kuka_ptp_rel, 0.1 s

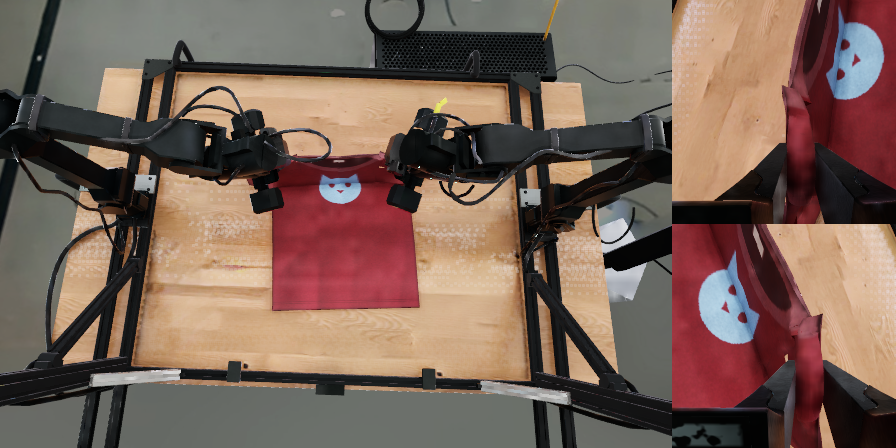R joints -2 82 60 -36 21 5, 74 -113 166, 38 49 -79, 92 -29 26, 12. L joints 0 82 58 -36 -22 -5, 64 120 156, 37 -46 -81, -92 -27 -27, 12. Camera -253 -2 913, 25 0 -97, 4 -100 1

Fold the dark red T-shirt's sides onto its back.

R: PTP_REL {A1 1.85, A2 0.15, A3 0.02, A4 -0.22, A5 1.81, A6 1.28}
R: GRIP(0.0)
L: PTP_REL {A1 -1.68, A2 0.13, A3 -0.20, A4 -0.05, A5 -1.64, A6 -1.26}
L: GRIP(0.0)
